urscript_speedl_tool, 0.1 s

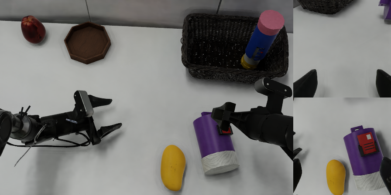R 194 736 280, -37 81 46, 89 45 -9, 98. L -94 907 361, 86 38 35, 37 1 -93, 70. Camera 951, 0 91 41, 100 0 0

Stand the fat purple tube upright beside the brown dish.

speedl(in_tool([-0.056, 0.033, 0.052, -0.37, -0.57, -0.15]), a=5) # right
rq_move(2) # right
speedl(in_tool([0.000, 0.000, 0.000, 0.00, 0.00, 0.00]), a=5) # left
rq_move(77) # left
